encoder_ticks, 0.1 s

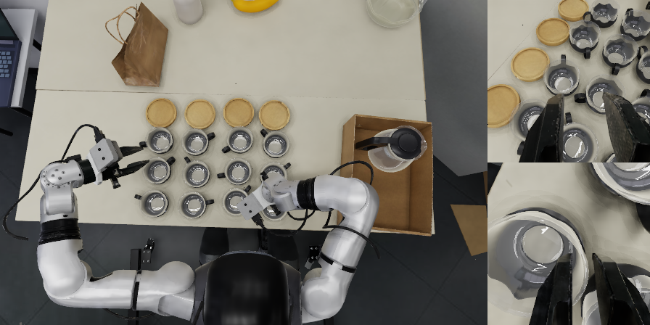R joints -108 -40 112 -25 45 38 34, 202 -47 41, -7 8 -100, 80 60 -1, 11. L joints -53 105 -54 15 -74 2 -74, 274 248 212, 41 -72 -56, -87 -49 1, 26. Camera 142 1 896, 18 2 -98, 3 -100 -1
820,1593,3320,1758,2564,2483,2439,11,1445,3248,1434,2219,1203,2071,1207,26

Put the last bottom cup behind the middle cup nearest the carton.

820,1593,3319,1752,2566,2489,2434,27,1445,3248,1434,2219,1203,2071,1207,27
